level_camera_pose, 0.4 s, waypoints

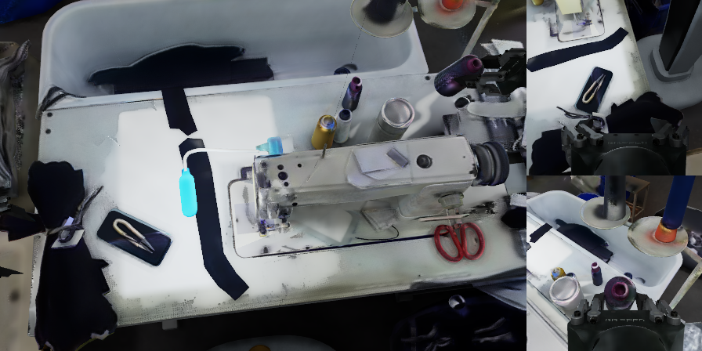R 370 811 509, -48 74 48, 72 1 70, 46. L -399 859 196, 42 91 -2, -7 0 -100, 89. Camera 1075, 0 94 35, 100 0 0
R593703377452574548572501570046 L400715299542591498493500400089

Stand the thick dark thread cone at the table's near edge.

R584688341444573540558499582025
